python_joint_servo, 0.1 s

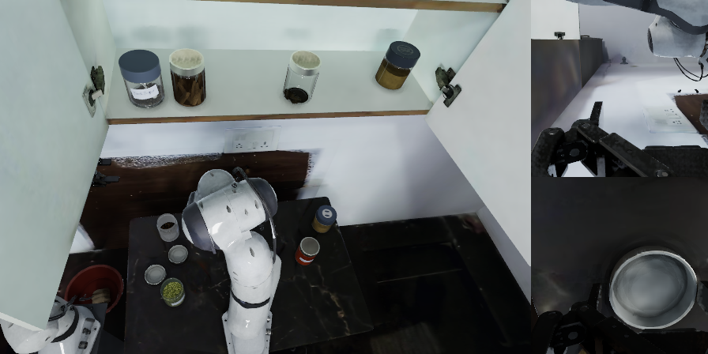R joints 67 10 -45 -161 32 167 -101, 349 -219 16, 0 0 -100, -100 1 0, 87. L joints -56 -46 64 -152 -58 115 29, 376 125 411, 0 -100 0, 0 0 -100, 88. Camera -251 -199 1277, 57 -15 -81, -8 -99 12
right.servo_j([1.171, 0.167, -0.787, -2.817, 0.556, 2.916, -1.760])
right.gripper.move(0.087)
left.servo_j([-0.983, -0.804, 1.114, -2.659, -1.012, 2.002, 0.506])
left.gripper.move(0.088)

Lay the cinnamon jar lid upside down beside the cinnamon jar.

right.servo_j([1.334, -0.055, -1.117, -2.859, -0.079, 2.840, -1.267])
right.gripper.move(0.088)
left.servo_j([-0.983, -0.804, 1.113, -2.659, -1.012, 2.002, 0.505])
